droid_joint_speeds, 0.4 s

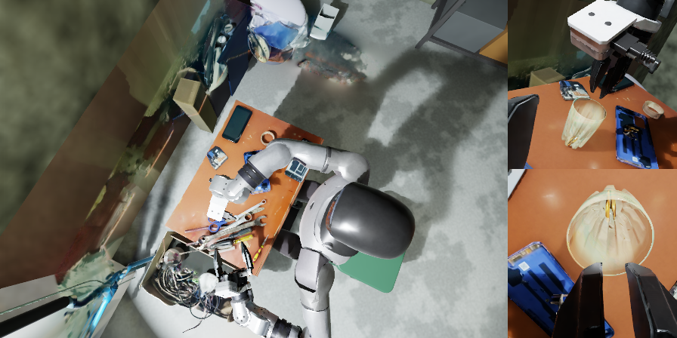R joints -107 -5 86 33 32 64 65, 291 48 111, 1 -2 -100, 99 11 1, 12. L joints 40 61 26 -20 -79 -1 -54, 201 193 191, 65 -76 -1, -71 -62 34, 77. Camera 173 94 933, 9 -19 -98, -90 -44 0

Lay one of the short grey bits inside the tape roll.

[-0.05, -0.02, -0.01, -0.02, 0.01, 0.02, 0.04, 0.85, 0.00, 0.00, 0.00, 0.00, 0.00, 0.00, 0.00, 0.04]
